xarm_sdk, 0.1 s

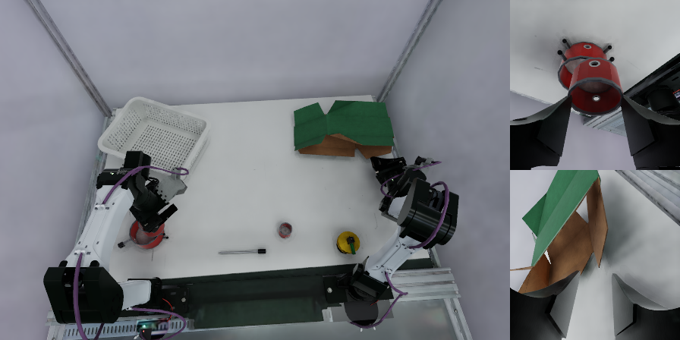R 410 -463 57, 95 -15 -26, -30 -60 -74, 45. L 216 306 129, 6 -10 -99, -79 -62 1, 67. Camera -85 13 959, 48 -3 -88, -6 -100 0
right.set_servo_cartesian([410.0, -462.8, 57.1, -109.4, -37.9, -86.8])
right.set_gripper_position(417)
left.set_servo_cartesian([215.6, 306.4, 128.7, 179.3, -6.5, -51.7])
left.set_gripper_position(626)

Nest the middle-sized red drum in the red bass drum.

right.set_servo_cartesian([410.2, -462.8, 57.3, -109.3, -37.8, -86.9])
right.set_gripper_position(418)
left.set_servo_cartesian([208.4, 328.1, 126.4, 179.2, -8.7, -59.2])
left.set_gripper_position(242)
